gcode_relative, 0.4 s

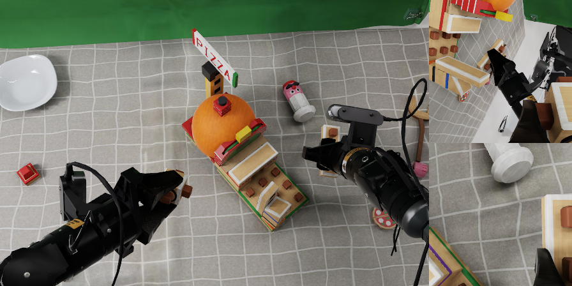R 414 -196 79, 53 5 -85, -15 -98 -15, 31. L 297 91 273, 54 -71 -45, 45 -21 87, 42. Camera 94 41 929, 38 -3 -92, -7 -100 0

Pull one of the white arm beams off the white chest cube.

T1 G91 G1 X2.0 Y-22.0 Z-25.6 A-4.4 B2.7 C1.9 S17.9
T2 G91 G1 X0.0 Y0.0 Z0.0 A0.0 B0.0 C0.0 S28.6
